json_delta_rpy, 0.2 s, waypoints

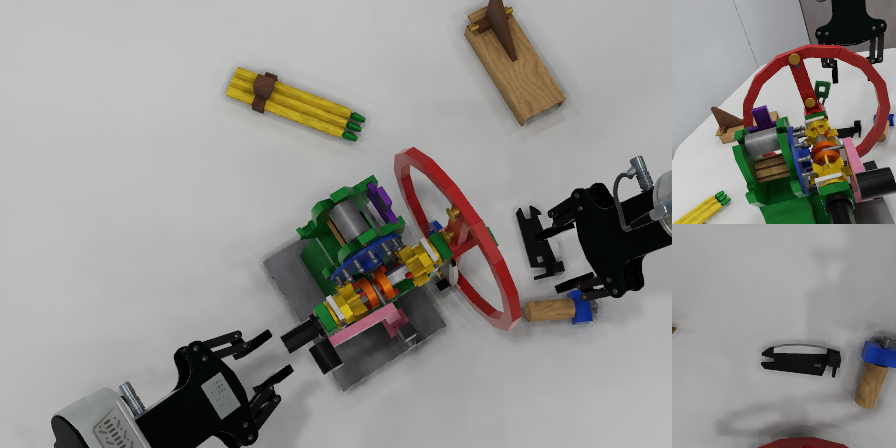R 344 -146 114, 0 44 -90, -96 -24 -11, 39. L 284 110 117, 50 -72 -48, -86 -43 -26, 26. Camera 165 64 935, 27 -3 -96, -11 -99 0

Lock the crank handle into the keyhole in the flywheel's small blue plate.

{"right": {"position": {"x": -15.9, "y": -19.3, "z": -14.1}, "rotation": {"roll": -12.5, "pitch": 1.3, "yaw": -9.0}, "grip": 0.71}, "left": {"position": {"x": -0.2, "y": 0.1, "z": -0.1}, "rotation": {"roll": 0.1, "pitch": 0.0, "yaw": 0.0}}}
